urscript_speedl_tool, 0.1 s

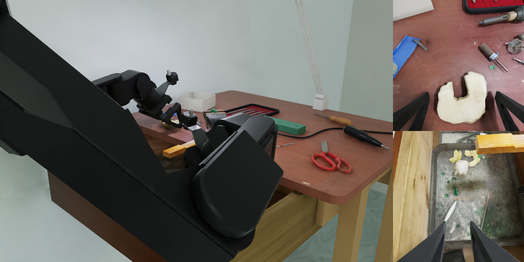R -6 352 718, -44 77 47, 73 -1 69, 33. L -79 331 1058, 49 76 42, 65 1 -76, 91. Camera 352, 0 33 95, 100 0 0

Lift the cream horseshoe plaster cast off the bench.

speedl(in_tool([0.000, 0.000, 0.000, 0.00, 0.00, 0.00]), a=5) # right
rq_move(170) # right
speedl(in_tool([-0.003, 0.004, 0.000, 0.00, 0.00, 0.00]), a=5) # left
rq_move(122) # left
